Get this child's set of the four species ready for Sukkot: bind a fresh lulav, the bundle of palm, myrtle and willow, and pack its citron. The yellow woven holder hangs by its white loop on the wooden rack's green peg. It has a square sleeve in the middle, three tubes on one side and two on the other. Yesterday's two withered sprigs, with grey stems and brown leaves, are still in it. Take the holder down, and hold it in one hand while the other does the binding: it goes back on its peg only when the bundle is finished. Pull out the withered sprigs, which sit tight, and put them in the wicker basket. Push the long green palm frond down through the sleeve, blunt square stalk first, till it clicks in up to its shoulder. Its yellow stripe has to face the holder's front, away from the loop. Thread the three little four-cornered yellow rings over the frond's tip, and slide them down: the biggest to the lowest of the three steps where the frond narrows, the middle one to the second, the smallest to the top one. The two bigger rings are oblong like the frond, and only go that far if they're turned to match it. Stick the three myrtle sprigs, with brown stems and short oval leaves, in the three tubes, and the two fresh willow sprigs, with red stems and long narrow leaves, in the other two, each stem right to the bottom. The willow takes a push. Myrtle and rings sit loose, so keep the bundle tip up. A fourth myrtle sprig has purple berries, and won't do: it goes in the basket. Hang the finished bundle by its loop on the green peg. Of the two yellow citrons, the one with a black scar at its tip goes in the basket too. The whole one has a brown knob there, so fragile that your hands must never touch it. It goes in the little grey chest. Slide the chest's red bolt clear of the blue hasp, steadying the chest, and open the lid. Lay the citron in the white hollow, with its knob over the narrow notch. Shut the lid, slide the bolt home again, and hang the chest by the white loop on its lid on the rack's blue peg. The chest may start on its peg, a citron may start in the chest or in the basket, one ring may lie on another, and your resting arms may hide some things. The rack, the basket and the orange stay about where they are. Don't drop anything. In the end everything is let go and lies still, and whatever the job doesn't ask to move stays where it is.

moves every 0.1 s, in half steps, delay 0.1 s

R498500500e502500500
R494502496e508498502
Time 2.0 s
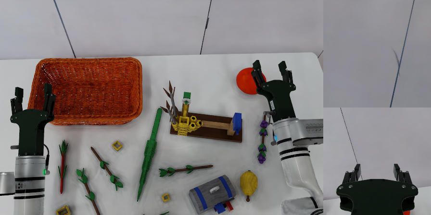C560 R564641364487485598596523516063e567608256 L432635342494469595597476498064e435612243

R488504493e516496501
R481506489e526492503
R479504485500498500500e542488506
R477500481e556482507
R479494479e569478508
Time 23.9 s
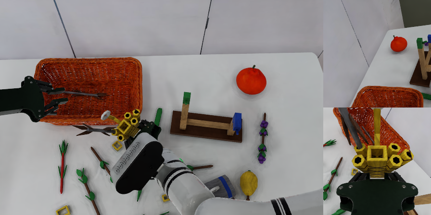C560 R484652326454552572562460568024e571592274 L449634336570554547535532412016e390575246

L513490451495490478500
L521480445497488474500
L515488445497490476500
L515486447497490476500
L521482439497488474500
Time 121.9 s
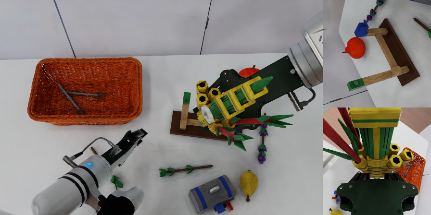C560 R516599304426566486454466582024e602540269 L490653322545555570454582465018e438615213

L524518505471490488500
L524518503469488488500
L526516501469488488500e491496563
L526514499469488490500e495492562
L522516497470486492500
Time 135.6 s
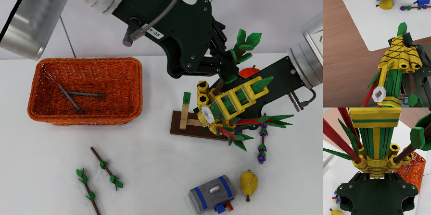C560 R516599304426566485454466582024e602540269 L522566303578561487524490596005e423540281

L500516502
L500516500
L500516502
L498516502
L500510500
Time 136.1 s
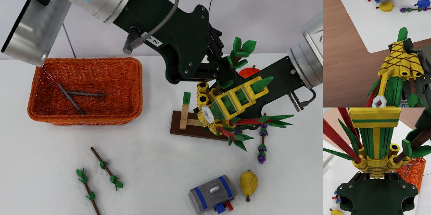C560 R516599304426566485454466582024e602540269 L521569303578561487524490596005e422542281

L500506500
hold
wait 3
L500502500500500502514
L500502500500500502508
L500502500500500500505
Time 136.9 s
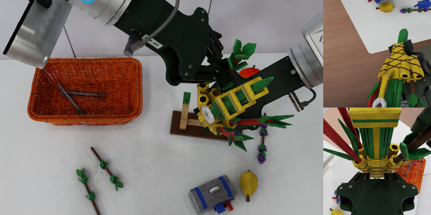C560 R516599304426566485454466582024e602540269 L522570303578561487524490596010e422542281

hold
hold
hold
L478486503
L456476508
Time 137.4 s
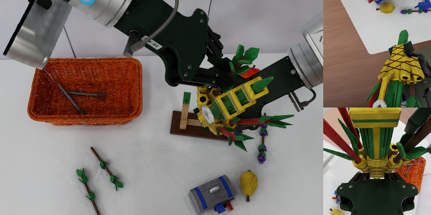C560 R516599304426566485454466582024e602540269 L521570303578561487524490596013e422542281

L435480516498496502500
L427488516496492502500
L447494513496492502500
L460524506490484505506
L464550500484476509506
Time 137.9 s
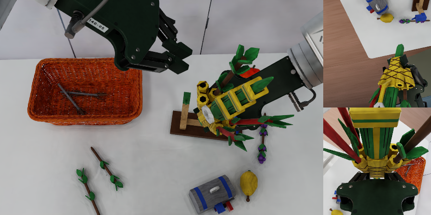C560 R516599304426566485454466582024e602540269 L508567306577562488522492597013e416540278

L468546504488478509500
R492528502498504500490 L470546506490476509500
R486558503494506502490 L468558502485472511500
R492550498494504500490 L472546502488480509500
R492550496494506500490 L480530503492484506500
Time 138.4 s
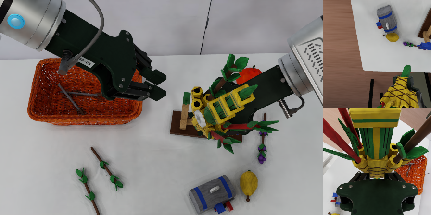C560 R514604304425565486456467583024e603543270 L501579305574567496501506600018e407543273

R488560501494508502490 L482532503490482507500
R488578499492508500490 L478542503488480509500
R490554499494506500490 L482530503492486506500
R488552499494506502490 L482528501494486506500
R486564501494508502490 L482532501490482507500
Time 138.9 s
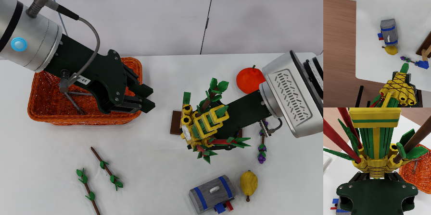C560 R512618304424564487461471588024e602551271 L497588305570571500486514598018e403544270

R486578499492508500490 L478538501488480509500
R490554499494504502490 L484526503492484506500e489488487
R488552499494506502490 L484526501492486506500
R486564499492508502490 L482530501490482507500
R484576497492508500490 L480536501490480507500
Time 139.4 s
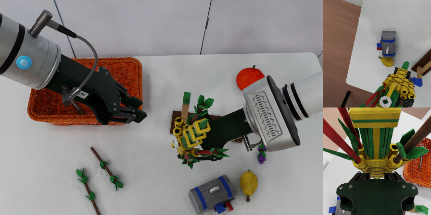C560 R508632305422561490468474591024e600561272 L493595305566575504471521593018e400542267

R488554497494506500490 L484524503494486504500
R488550495494504502490 L480532501488480509500
R488562499494506502490 L474548499483470513500
R490544495494504500490 L472556500483470513500
R494516492 L472552502485470513500
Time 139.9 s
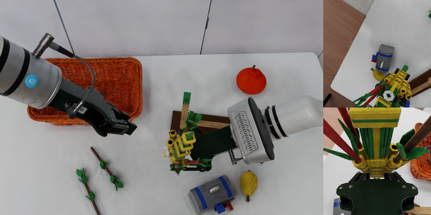C560 R505648306420560491474480594024e596573273 L488606305558581507449529581018e399541265

L472552500483468513500
L474550499483470513500
L474552501483470513500
L476552499483470513500
L476552497483470513500e517492513
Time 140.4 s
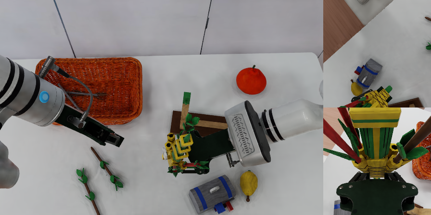C560 R505649305420560491474480595024e595574273 L481620305546589508424534556018e400539267

L476552497483470511500e519494515
L476550501483470511500
L476550501483468513500
L476554497481468513500
L476554497481470513500
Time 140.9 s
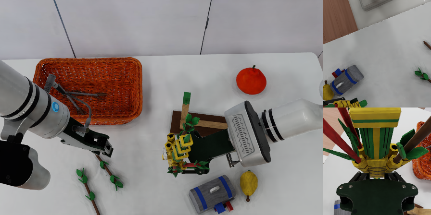C560 R505649305420560491474480595024e595574273 L474634304534594504409532525018e405540271

L474558495481470513500
L476558495481470511500
L474560493481470511500
L474562493481468513500
L472564492479468513500
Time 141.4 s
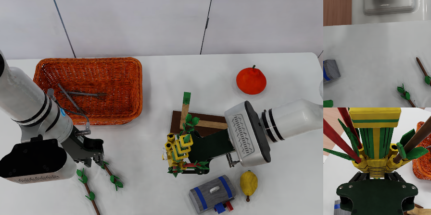C560 R505649305420560491474480595024e595574273 L468647304524597497403524497018e410545275

L472564494479470511500
L472568492481470511500
L471570490481468511500
L485544489486480507500
L487540489488484507500
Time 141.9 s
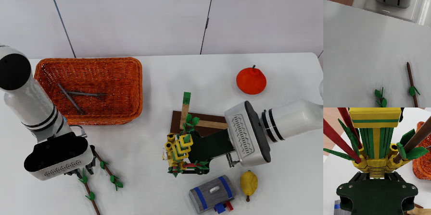C560 R505649305420560491474480595024e595574273 L459664303515598486407509465018e417556279

L484544493488482507500
L482546493488484507500
L489534491490488505500
L496528492494494502500
L498526494
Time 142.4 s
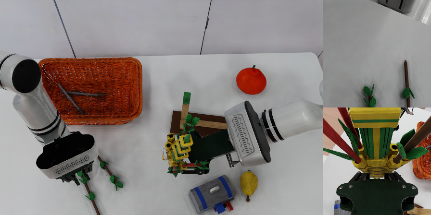C560 R505649305420560491474480595024e595574273 L455673302513597480412502453018e422564280

L498524496498498500500
L498520498
L498516498
L498516496498498500500
L496516498
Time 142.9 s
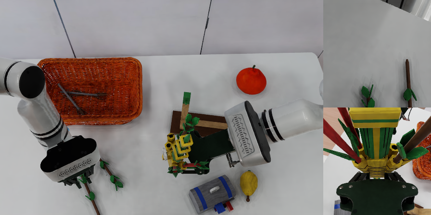C560 R505649305420560491474480595024e595574273 L455678302513597479412501452018e424568280

L498516496
L500510496
L500504498
hold
hold
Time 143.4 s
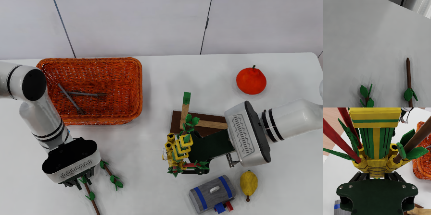C560 R505649305420560491474480595024e595574273 L455680302513597478413501451018e425570280

hold
L500506498
L500512496
L500510496
L500510498
L498514500
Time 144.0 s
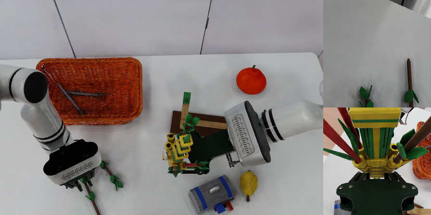C560 R505649305420560491474480595024e595574273 L455682301513597478413501451018e426571280

L500512498
L500512496
L498514498
L498512498
L498512498500498500500
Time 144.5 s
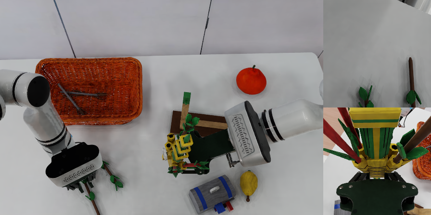C560 R505649305420560491474480595024e595574273 L455684301513597478413501451018e427574279

L498514500
L498510500
L502510498
L500514500
L502512500
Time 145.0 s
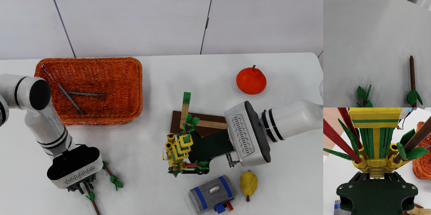C560 R505649305420560491474480595024e595574273 L455687301513597478413501451018e428575279

L504506498
hold
L500502500500500500482
L500502502500500500482
L500500500500500500490
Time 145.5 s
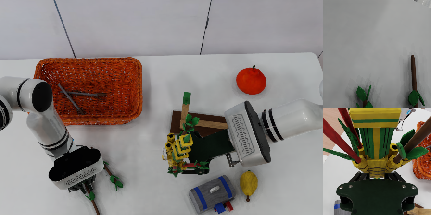C560 R505649305420560491474480595024e595574273 L455688301513597478413501451008e429577279

L500500500500500500495
L498500500500500500495
L496500502500500502495
hold
hold
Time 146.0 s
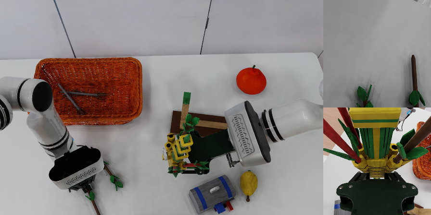C560 R505649305420560491474480595024e595574273 L455688301513597478413501451005e429576279

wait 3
L500478500
L500456500
L500436508506504498495
L501428512512508495495
L505434518524514493495
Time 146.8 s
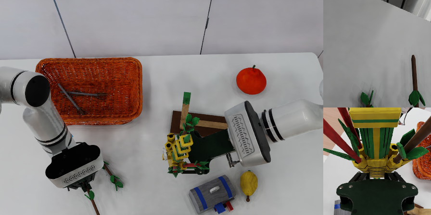C560 R505649305420560491474480595024e595574273 L457680300513597479412502453005e423569279

L509442522532518490495
L513448517532522490495
L511452517532520490495
L513452517531520488495
L513454517531522488495
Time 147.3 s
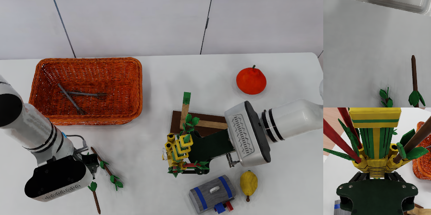C560 R505649305420560491474480595024e595574273 L462666303521598500406520471005e410554276

L513454515532522490495
L515454513532520490495
L517454513531522488495
L517454513531522488495
L517454511529520488495
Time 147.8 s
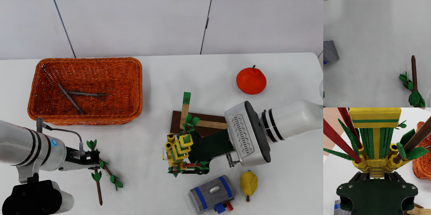C560 R505649305420560491474480595024e595574273 L467655306532592521406534498005e401546269

L521452511531522488495
L521452509532520490495
L518454505530520490495
L520454505530522490495
L520454505529520488495
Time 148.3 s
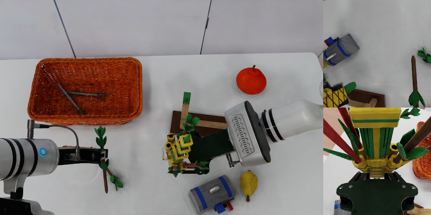C560 R505649305420560491474480595024e595574273 L473643308547580537412539526005e393547259

L522452503529520488495
L522454501529520488495
L524452501529520488495
L526452499529520488495
L528452498529520488495
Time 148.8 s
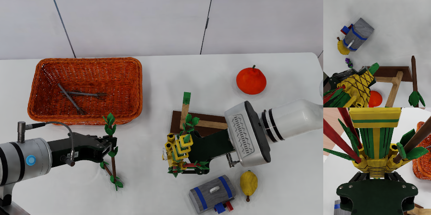C560 R505649305420560491474480595024e595574273 L478632309561565546422538550005e387551250

L530452496529520488495
L530450498529518488495
L530450498529518488495
L530452498531520488495
L532450498531520488495
